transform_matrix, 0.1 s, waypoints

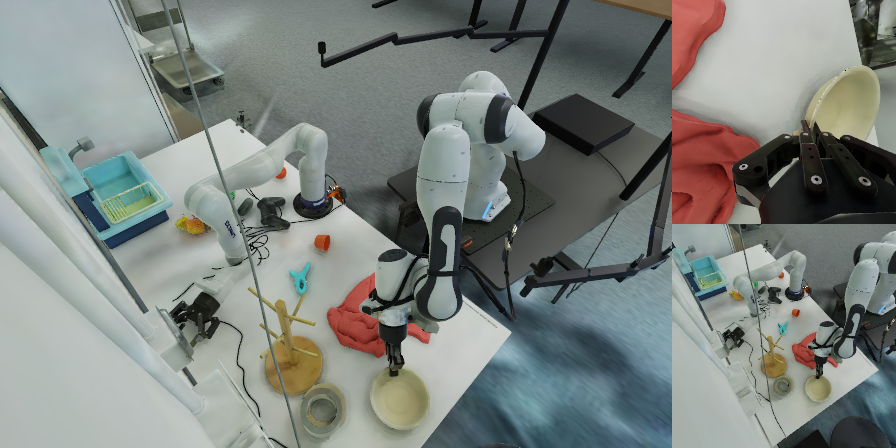R 595 312 36, 22 46 -86, 37 78 50, 7. Camera 912 525 1049, -35 -55 -76, -85 53 0
matrix: -0.905 0.366 0.215 0.595 0.425 0.782 0.456 0.312 -0.001 0.505 -0.863 0.036; gripper: 0.007

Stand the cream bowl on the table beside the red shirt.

matrix: -0.905 0.367 0.214 0.595 0.425 0.784 0.453 0.312 -0.002 0.501 -0.865 0.036; gripper: 0.003
